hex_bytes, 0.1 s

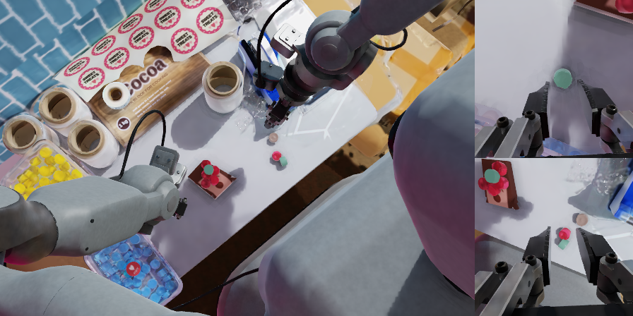R 67 1147 267, -24 95 -19, 53 30 80, 26. L -142 1240 108, -1 100 0, 94 1 -33, 25. Camera 1280, 0 99 17, 100 0 0

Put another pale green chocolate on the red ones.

800800800800800800BB77FC804844800800800BED
